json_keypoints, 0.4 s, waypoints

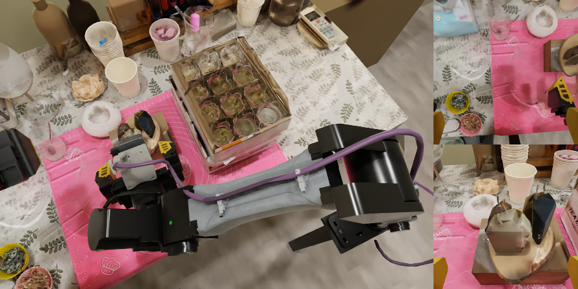R 285 141 123, 93 -1 -36, -1 -100 -1, 93. L 272 313 291, 43 -1 -90, 0 -100 1, 93. Camera 30 89 685, 35 -16 -92, -42 -91 0
{"right": {"points": [173.1, 142.1, 165.8, 285.8, 197.4, 123.3, 284.3, 84.8, 121.9]}, "left": {"points": [220.9, 314.3, 399.9, 272.2, 256.8, 291.9, 272.3, 369.8, 290.9]}}

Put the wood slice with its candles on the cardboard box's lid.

{"right": {"points": [160.6, 137.1, 177.4, 270.9, 196.4, 133.6, 274.1, 83.4, 134.5]}, "left": {"points": [220.8, 314.2, 400.0, 272.1, 256.7, 292.0, 272.3, 369.7, 291.1]}}
